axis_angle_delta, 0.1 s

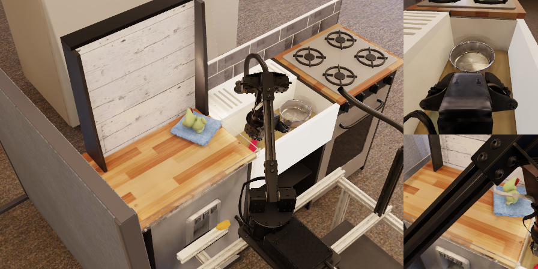R 285 -330 83, 18 -89 -42, -98 -19 -2, 43. Camera -443 537 1134, 56 -44 -71, -62 -79 0

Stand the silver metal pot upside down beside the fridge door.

position: 0.0 -0.7 -1.3; rotation: 0.43 0.71 -0.56 0.6; gripper: 0.0
